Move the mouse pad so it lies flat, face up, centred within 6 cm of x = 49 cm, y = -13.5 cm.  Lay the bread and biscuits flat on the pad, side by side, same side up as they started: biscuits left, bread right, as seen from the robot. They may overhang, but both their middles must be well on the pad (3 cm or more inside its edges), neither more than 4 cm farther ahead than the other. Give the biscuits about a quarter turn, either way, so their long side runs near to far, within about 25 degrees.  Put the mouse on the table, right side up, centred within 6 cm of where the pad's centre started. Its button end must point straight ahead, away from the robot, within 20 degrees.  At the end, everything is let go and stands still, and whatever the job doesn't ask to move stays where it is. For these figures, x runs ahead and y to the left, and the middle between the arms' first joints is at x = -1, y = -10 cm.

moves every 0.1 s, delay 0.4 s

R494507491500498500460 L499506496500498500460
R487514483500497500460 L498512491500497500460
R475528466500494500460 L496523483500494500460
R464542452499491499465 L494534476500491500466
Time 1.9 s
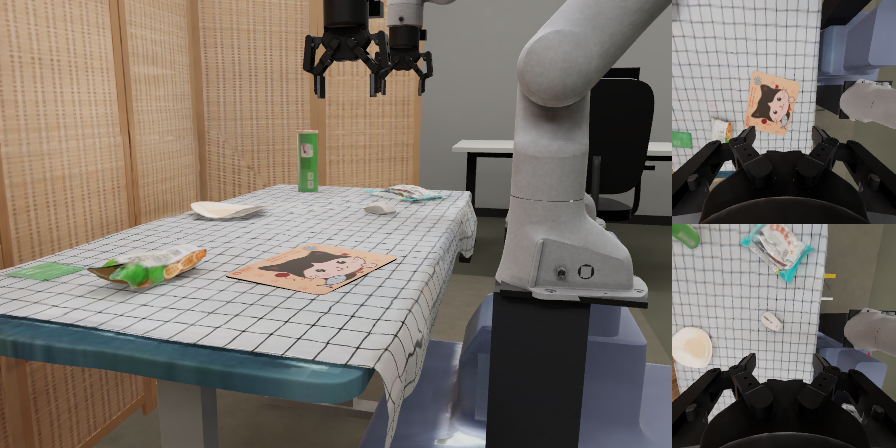C512 R544503618497600500596503473085e660421585 L509505500501600498595498470085e621420465

R456554440499490498474 L492547467500488500475
R452561434499489498483 L491556461499487501484
R449564432499489498491 L491562457499485501492
R448564432498488497500 L491564456499485500500
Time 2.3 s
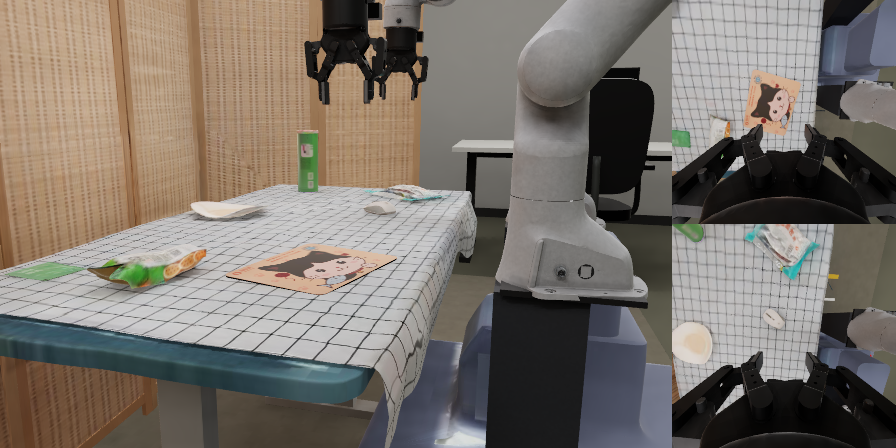C512 R541504615497600501597504475064e659421585 L508506499501600499596498471064e621420466

R446563432498488497500 L491565456499484500500
R444561431498489497500 L490564456499484500500
R442562431498489497500 L490564456499484500500
R441563431499488497500 L490565456499484500500
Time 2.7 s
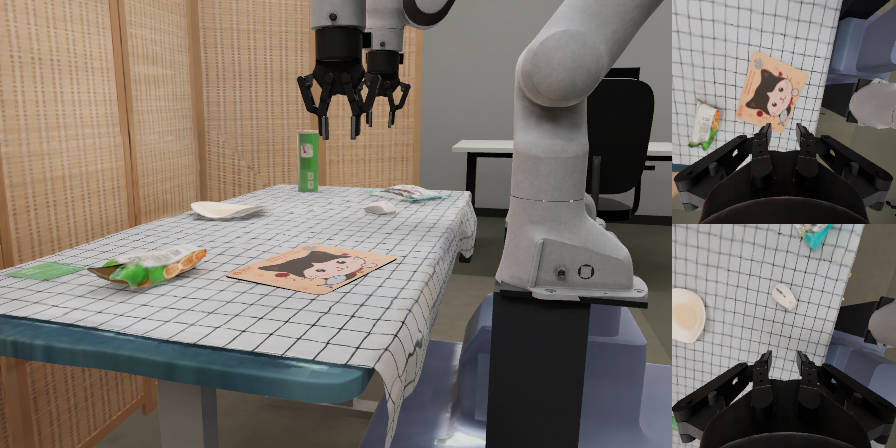C512 R529518597496600502599504488038e644415589 L505519490501600500598499482039e617418468

R441564432499488497500 L491564457499485499500
R441565431499488497500 L491564457499485499500
R443564434498489498500 L492559461499487499500
R444562436498490498500 L492554465499488499500
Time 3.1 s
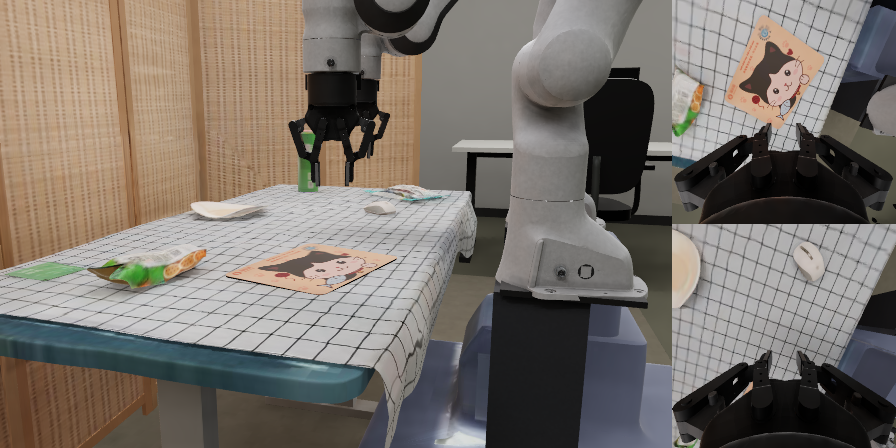C512 R514537575497600501600503502038e616414590 L502539476500600501600500500038e603414471

R452553447499492498500 L492543473499490499500
R459544457499494499500 L491534478499492499500
R471529474500496500500 L492522485499495499500
R481517487 L494513490
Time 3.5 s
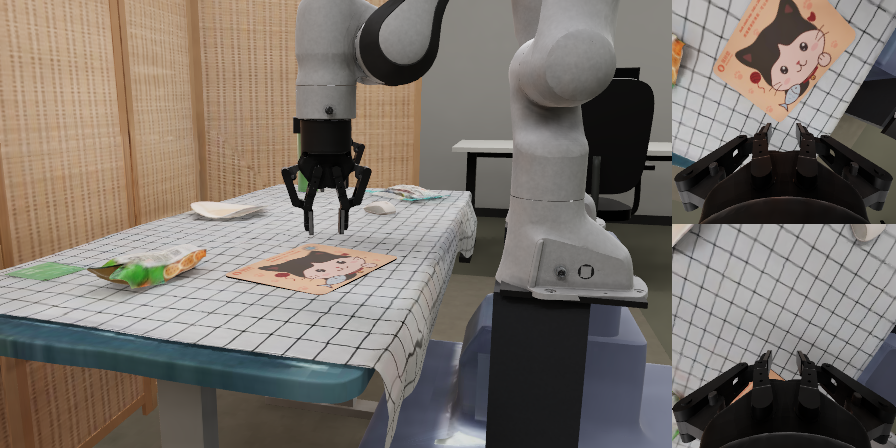C512 R500553556499600501599501516038e590421590 L500555464499600501599501514038e584413472

R488509496 L496507494
R492504500 L497504496
R495503501 L498503497
R498504500 L499503497
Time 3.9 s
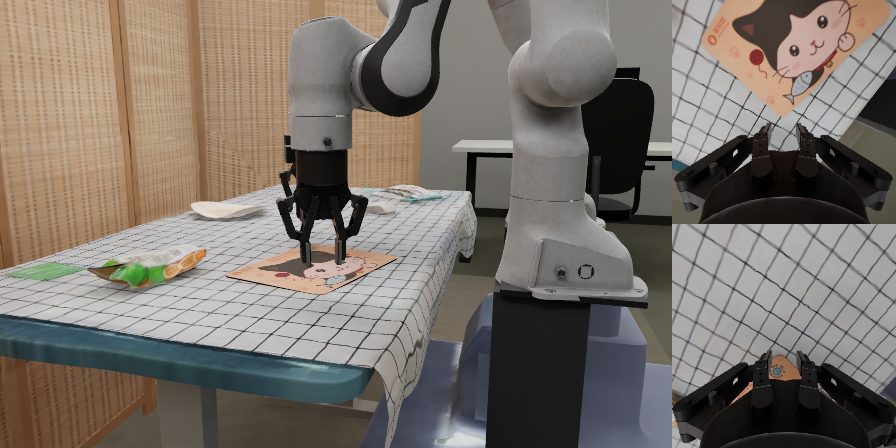C512 R491564543500600499597500522038e574430587 L499564458501600500598499521038e571414472

R500504499 L500503497
R500503499 L500503497
L500502498
hold
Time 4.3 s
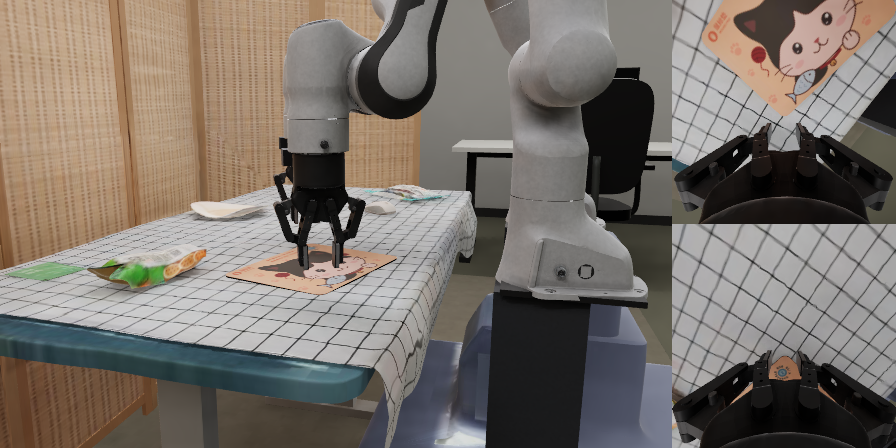C512 R488565543500600499597501523038e572432586 L498565458501600500598499522038e570414472

hold
hold
hold
hold
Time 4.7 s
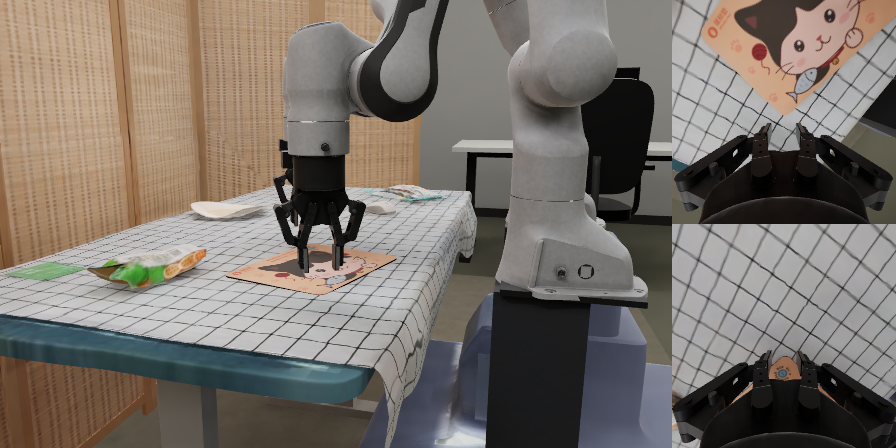C512 R488566542500600500597500523038e572433586 L498566457501600500597500523038e569415472

R502508500 L500508499
R503515499500501499500 L500515499
R503518499 L500518499500501500500
R502519498 L501520499
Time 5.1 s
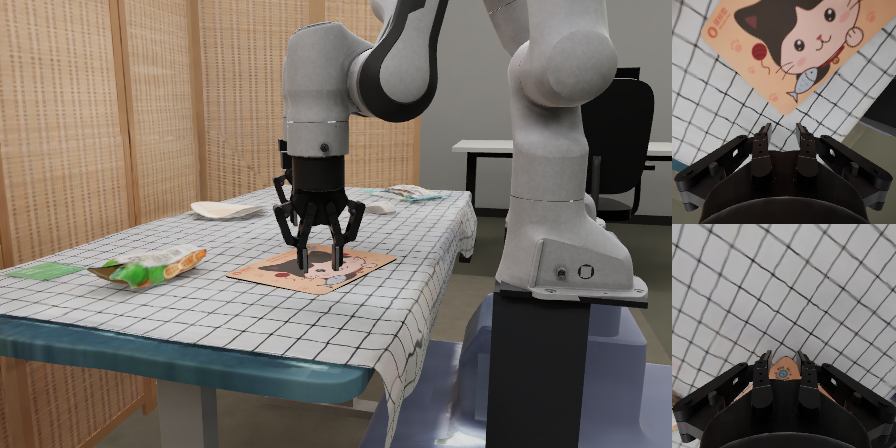C512 R488566542500600500597500523038e571433586 L498566457501600500597500523038e568415472

R500518497 L500518501
R498514497 L499515502
R497512497 L498512504
R497510497 L497511504
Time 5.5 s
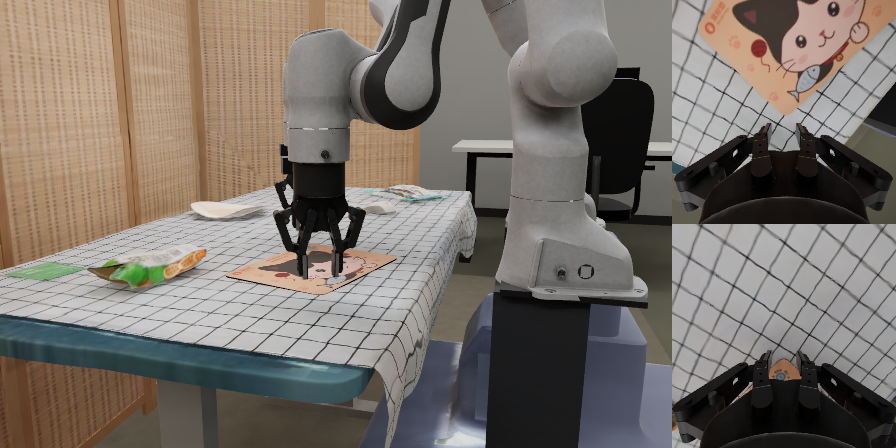C512 R489569543501600501598499522038e570434586 L498569456500600500597500523038e565416472

R497508497 L497509504
R497507497 L498508504
R497507497 L498507504
R497507498 L499507503
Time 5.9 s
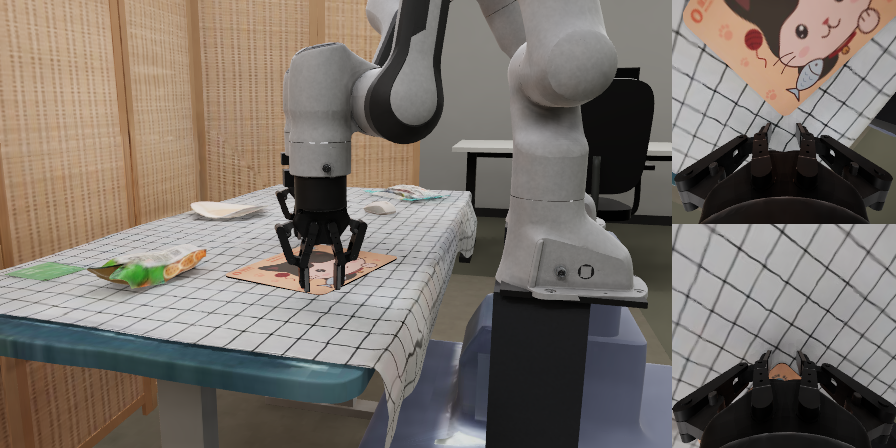C512 R490573542502600501598498522038e568436585 L499572455500600500598500522038e560417472

R497508498 L499507503
R497506498 L499506503
R497505498 L498504503
R497505498 L498502503
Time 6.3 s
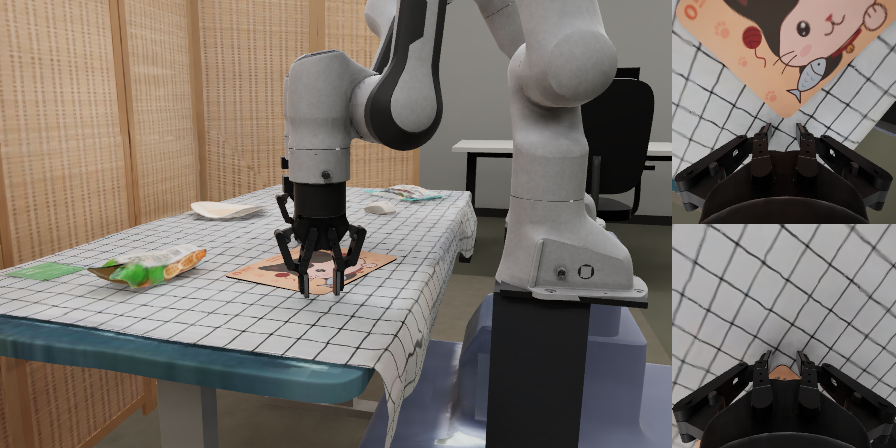C512 R490575542502600501598498522038e567437585 L498575456500600500598500522038e557418473

R497505498 L499502503
R497505498 L499502503
R498504498 L499502503
R498504498 L499502503
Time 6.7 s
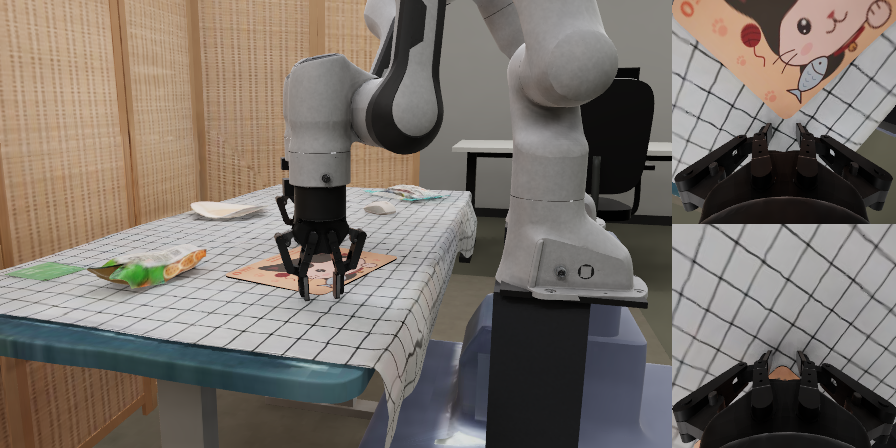C512 R490575542502600501598498522038e567437585 L498576456500600500598500522038e555419473

R498504498 L499502503
R498504498 L499502503
R498504498 L499502503
R499503495 L498502507
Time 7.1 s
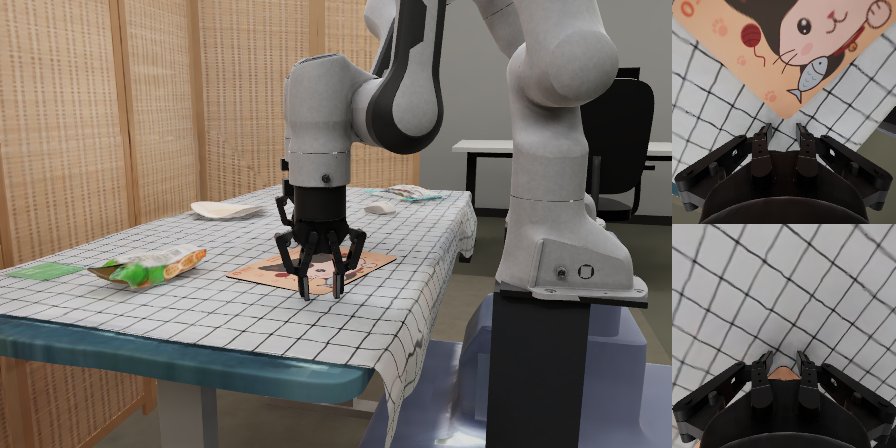C512 R489576542501600501598499522038e567437585 L498576456500600500598500522038e555419473

R500503490 L498502512
R501503485 L497502517
R502503480 L497502522
R503503476 L496502526
R505503472 L496502530
R507503472 L497502532
R508503472e498504490 L498503529e498501510
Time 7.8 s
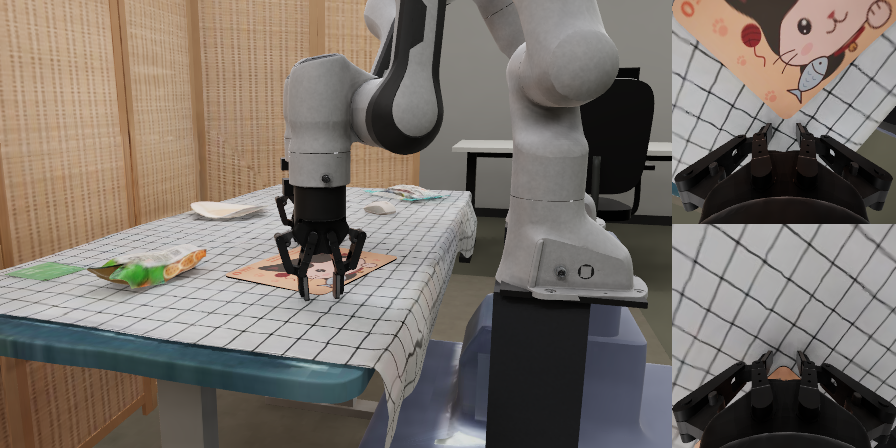C512 R489576542501600501598499522038e567437584 L498576456500600500598500522038e555419472

R509503467 L498503534
R509503471 L499503533
R511503466e498505489 L501503532
R512503461 L501503537e499500512
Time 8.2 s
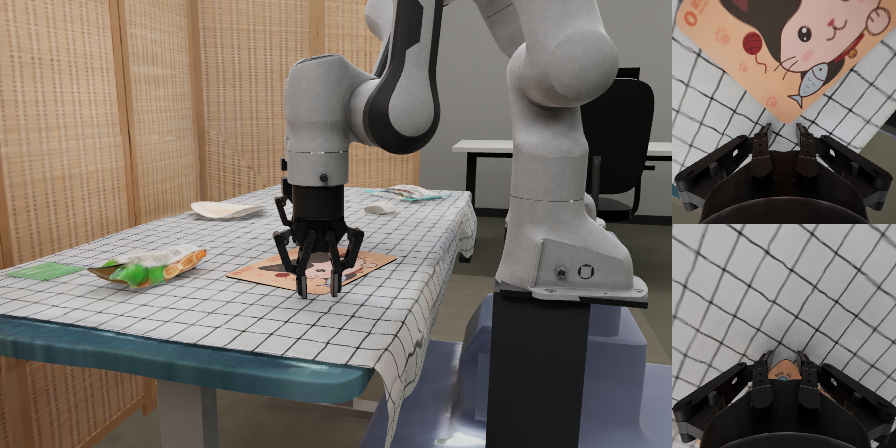C512 R489576538499600501598500521038e567438583 L497576458499600500598501521038e555419473

R512501459e499504487 L501500538
R512498459 L503498537e506497511
R512494462497500498500 L504494538
R511490465496500498500 L506490539501503498500e517493509
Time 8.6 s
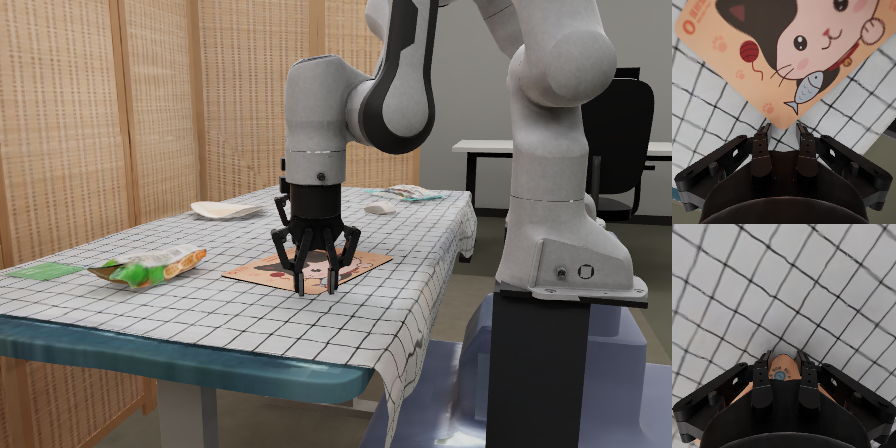C512 R489576537499600502598501522038e567438582 L496576461499600500598501522038e555419474

R511479471496500498500e510491498 L507479549501502497500
R511469475496499498500 L508469552501502497500
R509470489495498499500 L509470564501501498500
R506472501494497500500 L510474574502499498500
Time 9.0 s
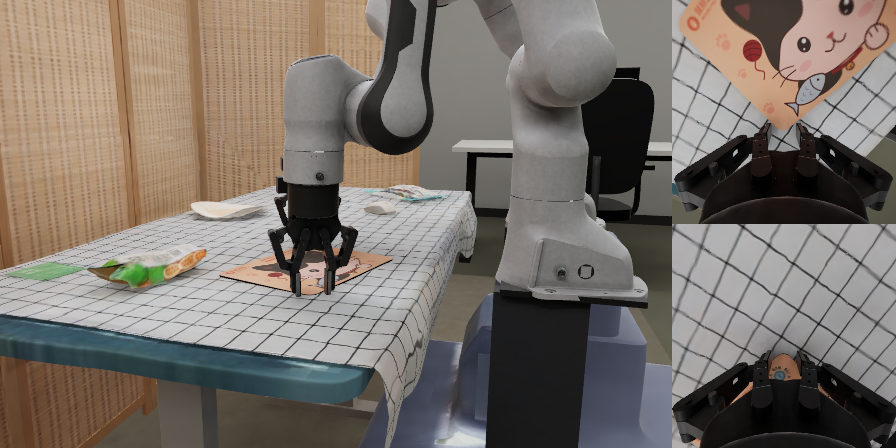C512 R489576537499600504598501522038e567438581 L495576461498600499597502524038e555419474

R507477509493496499500 L514481579
R511482499493496499500 L517487567
R514485484493497499500 L517490550
R513485484493496500500 L516491549500500498500
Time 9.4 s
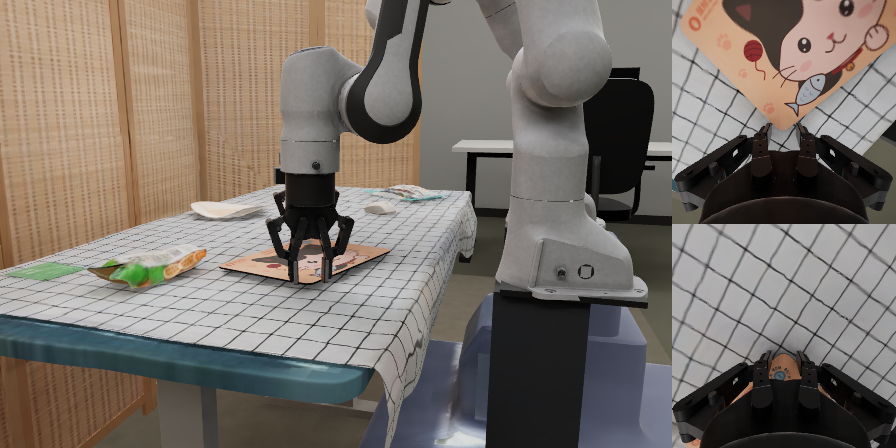C512 R488573543499600506598499521038e568436583 L493572466499600499597502524038e558418475

R511485491493496500500 L516491556500499499500
R508485503493495500500 L515490568500498499500
R508485497493496501500 L513489561
R508486500493496501500 L512489562
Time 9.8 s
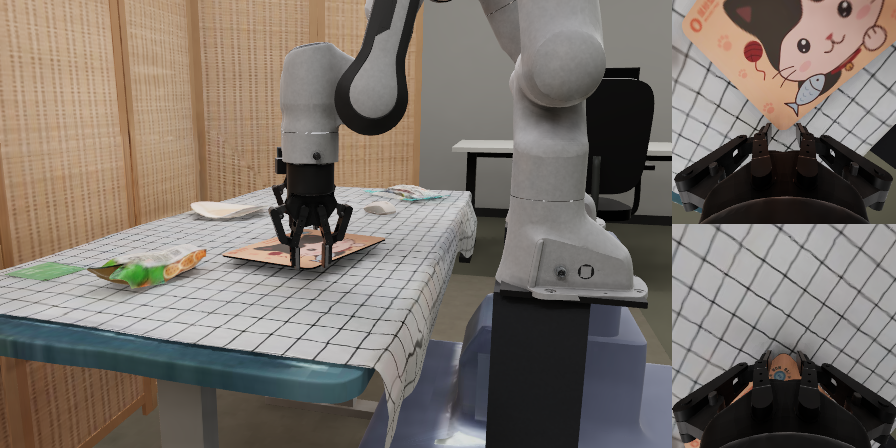C512 R487572554500600506597498523038e569434588 L494570478499600500597501526038e561417478

R508487501493496501500 L511489562500499500500
R507487506493496501500 L511489567
R507487497493496501500 L509489557
R507487499493496501500 L508489559500500500500
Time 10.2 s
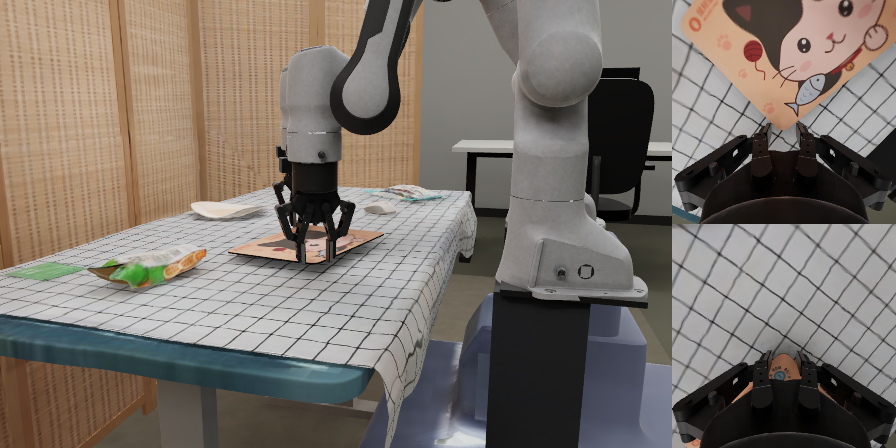C512 R486571564501600507596497526038e570434591 L495571488500600500596500529038e561417480

R506488501493496501500 L506489561500499500500
R506488506493496501500 L505490567500498500500
R507488498494497501500 L504490558
R507489500494497501500 L503492560
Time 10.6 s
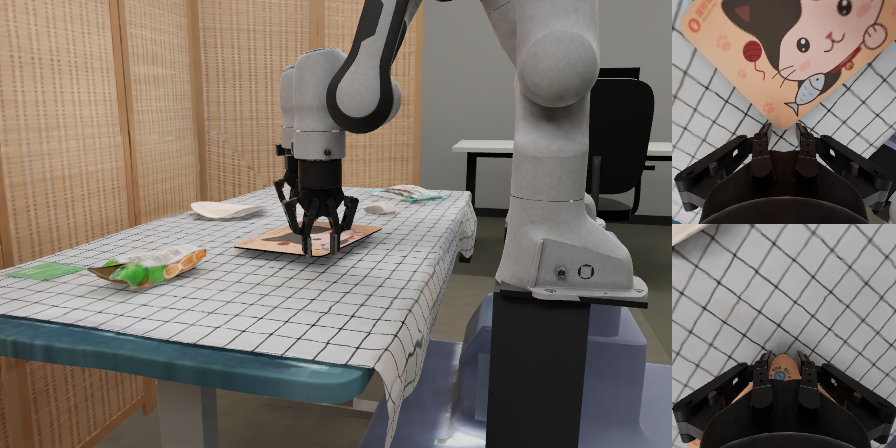C512 R485571575501600506596497529038e570433595 L497571499500600500595500531038e562417483

R507489502494496501500 L503493562500499501500
R507490507494496500500 L502493567
R508490499494497500500 L501493558
R507490501494497500500 L501493561499499501500
